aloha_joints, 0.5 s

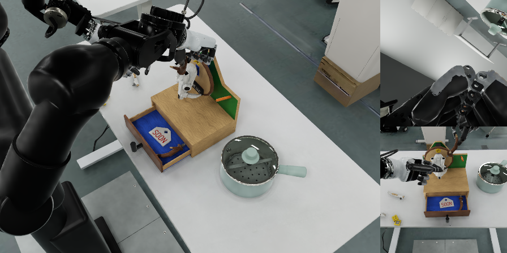R joints 143 -12 -49 75 -18 21 -8, 470 -39 343, -16 50 -85, 97 26 -3, 11, tips -66 138 177, -68 167 194, -65 125 143, -84 131 130, -103 137 119. L joints -109 50 12 -119 -27 33 21, 371 20 314, 16 -98 -9, 79 18 -58, 23, tips 38 115 195, 41 172 209, 45 124 154, 66 127 145, 87 134 139. Camera 105 -620 998, 32 50 -81, 84 -55 0
[-1.908, 0.878, 0.203, -2.073, -0.471, 0.571, 0.360, 0.25, 0.038, 0.115, 0.195, 0.041, 0.172, 0.209, 0.045, 0.124, 0.154, 0.066, 0.127, 0.145, 0.087, 0.134, 0.139, 2.495, -0.210, -0.858, 1.311, -0.319, 0.361, -0.146, 0.13, -0.066, 0.138, 0.177, -0.068, 0.167, 0.194, -0.065, 0.125, 0.143, -0.084, 0.131, 0.130, -0.103, 0.137, 0.119]

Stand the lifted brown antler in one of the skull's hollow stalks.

[-1.425, 0.947, 0.195, -2.218, -0.864, 0.543, -0.201, 0.32, 0.038, 0.115, 0.195, 0.042, 0.171, 0.209, 0.045, 0.124, 0.154, 0.066, 0.127, 0.145, 0.087, 0.134, 0.139, 2.421, -0.028, -0.826, 1.027, -0.921, 0.420, 0.263, 0.00, -0.066, 0.138, 0.177, -0.068, 0.167, 0.194, -0.065, 0.125, 0.143, -0.084, 0.131, 0.130, -0.103, 0.137, 0.119]
